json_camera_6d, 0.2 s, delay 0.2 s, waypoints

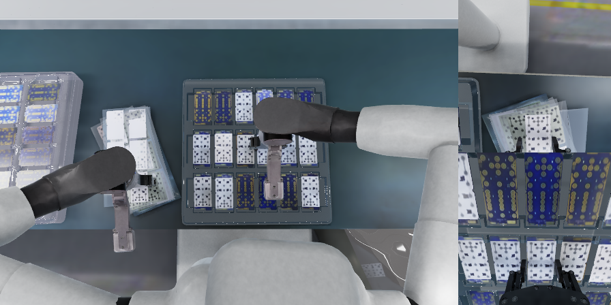R 96 -14 1128, 0 18 98, -100 2 0, 46. L -226 80 1096, 0 18 98, -100 8 -2, 49. Camera 1137, 0 -18 -98
{"right": {"position": [0.096, -0.014, 1.128], "rotation": [0.020, 0.983, -0.181, -1.000, 0.020, -0.003], "gripper": 0.046}, "left": {"position": [-0.226, 0.080, 1.096], "rotation": [0.079, 0.980, -0.181, -0.997, 0.077, -0.017], "gripper": 0.049}}

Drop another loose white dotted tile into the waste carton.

{"right": {"position": [0.095, -0.014, 1.133], "rotation": [0.026, 0.984, -0.175, -1.000, 0.025, -0.005], "gripper": 0.048}, "left": {"position": [-0.227, 0.080, 1.096], "rotation": [0.067, 0.982, -0.179, -0.998, 0.066, -0.009], "gripper": 0.048}}
